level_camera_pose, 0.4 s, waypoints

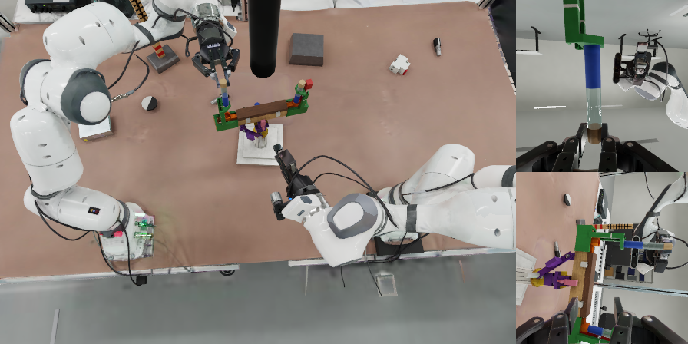R 58 778 295, -41 25 88, -15 -97 20, 44. L -96 663 454, 24 0 -97, 97 4 24, 18. Camera 1164, 0 96 29, 100 0 0
R514695324459525588485403520044 L476666364524500403597504524018

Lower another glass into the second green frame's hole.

L476673363525501403597505525000
